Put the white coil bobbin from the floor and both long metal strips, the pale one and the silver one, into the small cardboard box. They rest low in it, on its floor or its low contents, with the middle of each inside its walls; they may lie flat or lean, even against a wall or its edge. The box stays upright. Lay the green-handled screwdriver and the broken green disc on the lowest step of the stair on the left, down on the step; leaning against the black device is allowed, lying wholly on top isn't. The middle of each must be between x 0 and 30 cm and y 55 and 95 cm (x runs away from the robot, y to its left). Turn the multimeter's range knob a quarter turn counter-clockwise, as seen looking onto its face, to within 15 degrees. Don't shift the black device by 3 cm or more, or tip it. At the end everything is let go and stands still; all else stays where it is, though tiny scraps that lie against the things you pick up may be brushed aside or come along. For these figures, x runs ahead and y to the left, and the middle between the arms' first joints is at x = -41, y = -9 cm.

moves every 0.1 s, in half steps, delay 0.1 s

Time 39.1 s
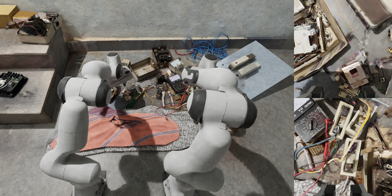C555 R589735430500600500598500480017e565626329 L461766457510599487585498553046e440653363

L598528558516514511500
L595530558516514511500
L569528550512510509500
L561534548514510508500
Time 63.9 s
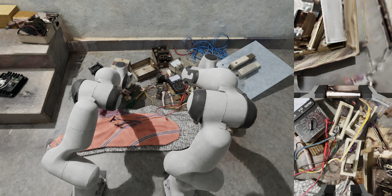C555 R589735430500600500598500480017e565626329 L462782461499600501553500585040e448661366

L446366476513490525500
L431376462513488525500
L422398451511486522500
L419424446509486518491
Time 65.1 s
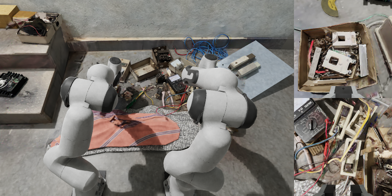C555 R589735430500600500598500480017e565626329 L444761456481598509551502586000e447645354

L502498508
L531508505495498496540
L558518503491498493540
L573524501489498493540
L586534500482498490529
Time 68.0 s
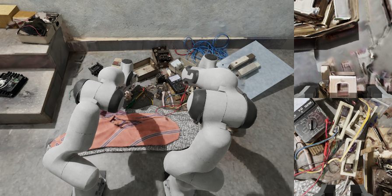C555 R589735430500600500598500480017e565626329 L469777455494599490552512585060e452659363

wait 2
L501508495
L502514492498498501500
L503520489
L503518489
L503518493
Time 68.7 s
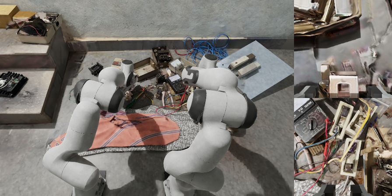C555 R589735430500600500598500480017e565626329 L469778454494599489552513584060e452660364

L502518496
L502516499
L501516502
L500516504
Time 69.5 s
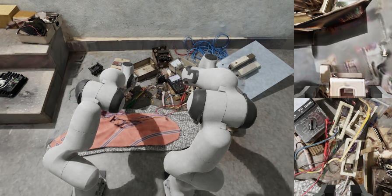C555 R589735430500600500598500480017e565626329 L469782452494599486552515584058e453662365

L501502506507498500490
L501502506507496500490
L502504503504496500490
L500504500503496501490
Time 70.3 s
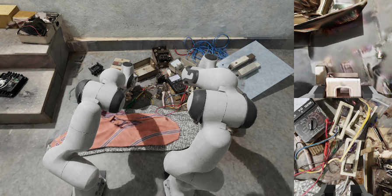C555 R589735430500600500598500480017e565626329 L469782454494599489551512585041e453662365

L500502496
L500502496
L500502496
L500502496
L500502496
L500502496
L494472494503500505500
L487440494508498509500
L451412487515496517500
L415388478520496525500
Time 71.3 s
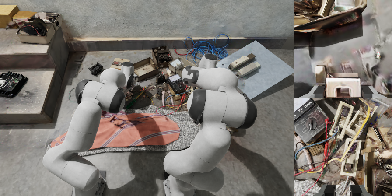C555 R589735430500600500598500480017e565626329 L469780454493599491549511586041e453660363

L395392472517496525500
L390408463514498520500
L395426460511498514500
L423450464507500512500
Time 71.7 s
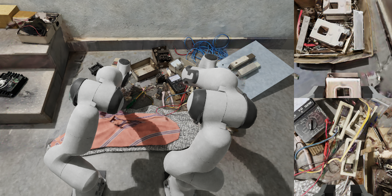C555 R589735430500600500598500480017e565626329 L456768454483599500546508588041e452651357

L423460464507500512500
L422464467508500514500
L411464467511498514500
L427468471507498512500
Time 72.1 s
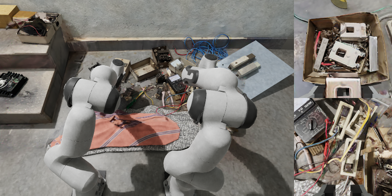C555 R589735430500600500598500480017e565626329 L444764451478597504545506589041e450646354

L427482471511498514500
L431494474513498518500
L434504474513498518500
L449504477509498515500
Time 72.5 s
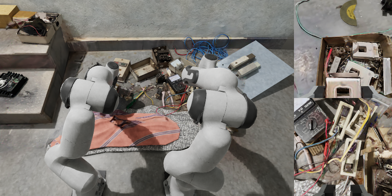C555 R589735430500600500598500480017e565626329 L434763449472596509543504590041e449643352

L462512483508500514500
L473518490508500514500
L480522493507500512500
L482524497505500513500
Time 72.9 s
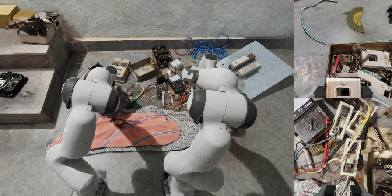C555 R589735430500600500598500480017e565626329 L428766446467593514541501591041e450644351

L483518499504500511500
L485516502503500510500
L487514501503500510500
L488512503502502508500
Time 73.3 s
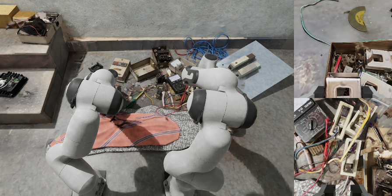C555 R589735430500600500598500480017e565626329 L427769446465592516540500591041e453646353

L488512503502502508500
L489508502502502508500
L489502502501502506500
L489498502500502507500
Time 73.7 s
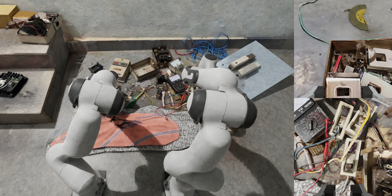C555 R589735430500600500598500480017e565626329 L427772446464592517540499592041e454648354

L489494502500502507500
L489494502500502507500
L489494502500502507500
L491496501
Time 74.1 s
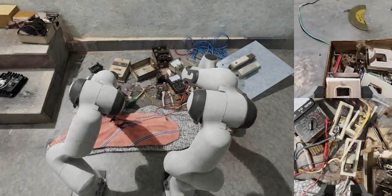C555 R589735430500600500598500480017e565626329 L427772446463591517541499591041e454648354

L494498501
hold
hold
hold
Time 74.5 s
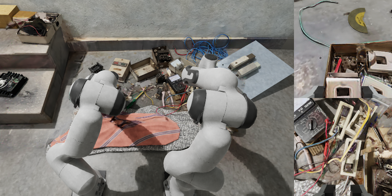C555 R589735430500600500598500480017e565626329 L426772446461591518541500591041e455648354

hold
L500498500500498500514
L500498500500498500510
L500498500500498500507
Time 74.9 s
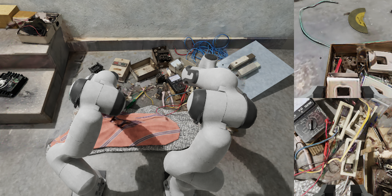C555 R589735430500600500598500480017e565626329 L426772446461590518541500591049e455648354

hold
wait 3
L503484501497508499500
L503470501495514499500
L506468499490530499495
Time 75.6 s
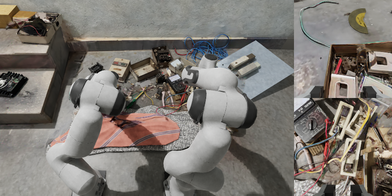C555 R589735430500600500598500480017e565626329 L426772446461590517541500591049e455648353

L510468497486544499495
L515472491483552499500
L521480485480556498506
L531484482481556495500
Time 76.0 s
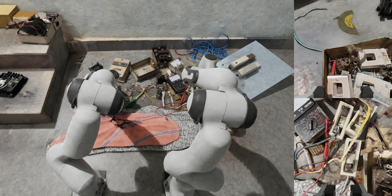C555 R589735430500600500598500480017e565626329 L427768448462590520557506582043e453646352

L539486479481558495500
L548488476481558495500
L556488476481560495500
L564490474481560495500
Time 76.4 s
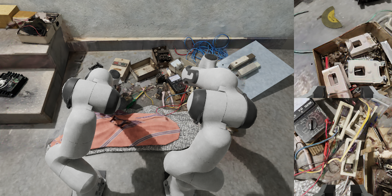C555 R589735430500600500598500480017e565626329 L433767446466592520576514563043e450644351

L568492474481560495500
L574494472481560495500
L579494469481560495500
L586494468482558497500
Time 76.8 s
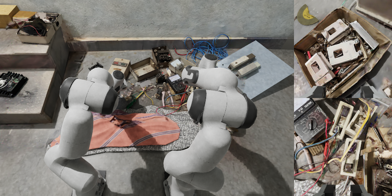C555 R589735430500600500598500480017e565626329 L444768444472594521590518539043e448642351

L590496467482558497500
L565492476486544497500
L562494479486544497500
L563494481487548498500
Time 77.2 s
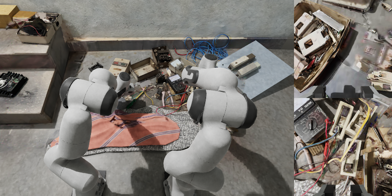C555 R589735430500600500598500480017e565626329 L456769441477595519597520517043e448642350

L569496482485554498500
L574498484483558499500
L571498486483560499500
L564500490483558499500
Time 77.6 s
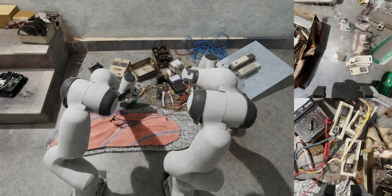C555 R589735430500600500598500480017e565626329 L466771437481597517598521493043e449642350

L540498497487544498500
L535502500487544498500
L532504502487544498500
L527506503489538497500
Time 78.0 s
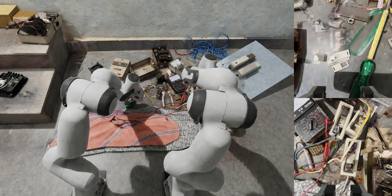C555 R589735430500600500598500480017e565626329 L474771435484598514592520467043e448642351

L527508503489540497500
L525508504488542495500
L524508505488540495500
L517510506491532496500
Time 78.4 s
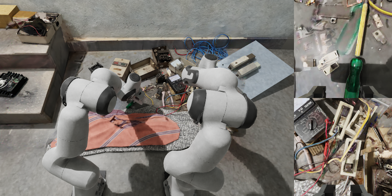C555 R589735430500600500598500480017e565626329 L477772434486598511585518450043e447643352

L516512507492526495500
L515516505493522497500
L515516505493522497500
L513512506495516496500
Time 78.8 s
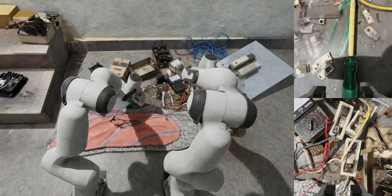C555 R589735430500600500598500480017e565626329 L478774434486599509579517441043e446644354

L510506508497512495500
L508500509497510495500
L508496509500508496500
L507496508500508496500
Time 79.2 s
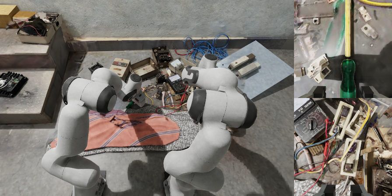C555 R589735430500600500598500480017e565626329 L479776434487599509577516439043e447645355

L509496507500508496500
L506498506498506497500
L503498505
hold
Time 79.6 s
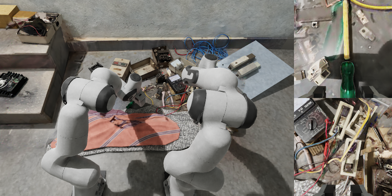C555 R589735430500600500598500480017e565626329 L480775434488599509576515436043e446645355

hold
hold
L502502496
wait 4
L505500501502492499500
L508504502501486497500
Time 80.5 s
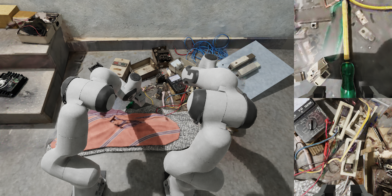C555 R589735430500600500598500480017e565626329 L480775435489599508575514436043e445646356

L508514502502488499500
L508522502502490499500
L505522501502492499500
L504524502503494501500
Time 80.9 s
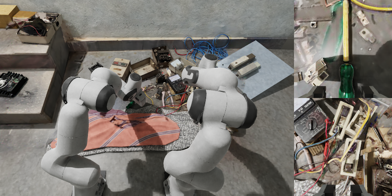C555 R589735430500600500598500480017e565626329 L480777435489599507577513438043e446647356

L504522502504494500500
L505522504504494500500
L503520505504496500500
L502520508506496499500
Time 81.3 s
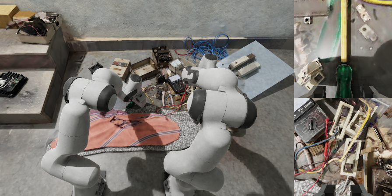C555 R589735430500600500598500480017e565626329 L481780434489599506578512439043e446648358

L502518508506496499500
L502516508506496499500
L502512508506496499500
L502508508508496498500
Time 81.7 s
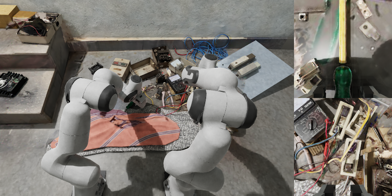C555 R589735430500600500598500480017e565626329 L481782434489599505578512439043e447650359

L502504508508496498500
L502504508508496498500
L502502508509496499500
L501502506509496499500
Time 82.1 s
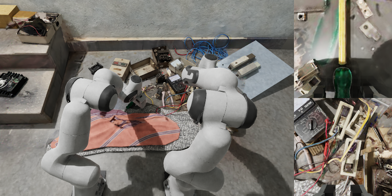C555 R589735430500600500598500480017e565626329 L481782434489599505578512439043e447650359

L500502504506498499500
hold
hold
L496500498
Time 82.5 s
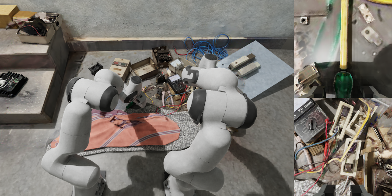C555 R589735430500600500598500480017e565626329 L481783435490599508579513440043e448651359

L496500498
L498500497
L498498497
hold
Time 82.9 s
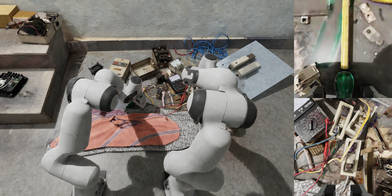C555 R589735430500600500598500480017e565626329 L481783435490599508579513440043e448651359

hold
hold
hold
hold
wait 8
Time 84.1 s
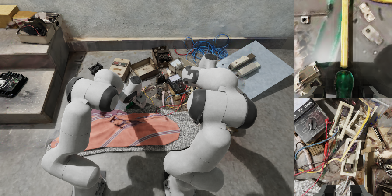C555 R589735430500600500598500480017e565626329 L481783435489599509579514440043e448650359

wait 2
L500502500500500500494
L500502500500500500494
L500502500500500500489
L500500500500500500489
